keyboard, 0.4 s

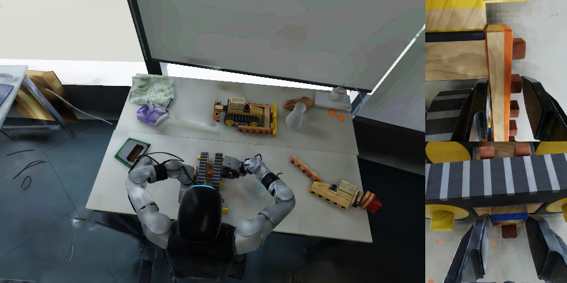R 54 1067 470, -70 70 14, 18 -2 98, 31. L -95 1086 395, 1 100 -2, -99 1 16, 27. Camera 1107, 0 86 51, 100 0 0

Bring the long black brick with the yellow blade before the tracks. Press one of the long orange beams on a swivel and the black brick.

R> a1 r1 q1 z20 L> r1 x27
